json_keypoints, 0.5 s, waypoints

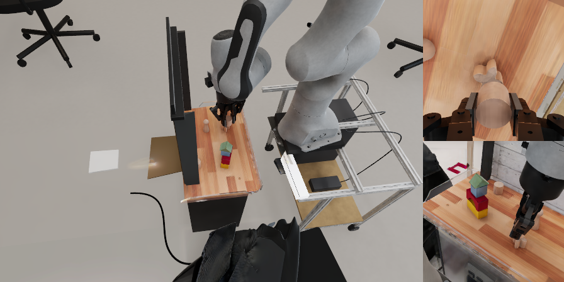R 244 -72 62, -7 14 -99, -95 -32 2, 27. Camera 396 537 819, -8 -57 -82, -99 14 1
{"arm": {"points": [251.7, -88.2, 180.4, 265.8, -64.2, 61.3, 221.4, -79.2, 62.3]}}

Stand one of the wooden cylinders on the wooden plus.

{"arm": {"points": [257.3, -96.6, 171.7, 261.1, -77.6, 52.8, 242.2, -84.3, 52.9]}}
